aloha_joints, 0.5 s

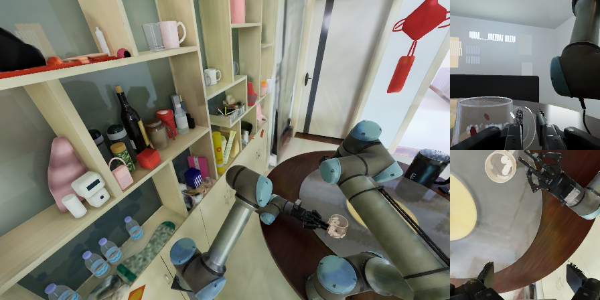R joints -71 -54 -113 -78 82 18, 374 -359 411, 45 1 -89, 0 100 1, 88. L joints -124 -142 -104 -20 -5 266, 268 -359 109, -57 -82 9, -82 57 0, 19. Camera -357 -14 996, 81 19 -55, 17 -98 -9
[-2.162, -2.480, -1.814, -0.345, -0.091, 4.645, 0.21, -1.237, -0.946, -1.968, -1.359, 1.425, 0.311, 1.00]

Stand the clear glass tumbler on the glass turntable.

[-2.125, -2.418, -1.864, -0.338, -0.093, 4.625, 0.67, -1.237, -0.946, -1.968, -1.359, 1.425, 0.311, 1.00]
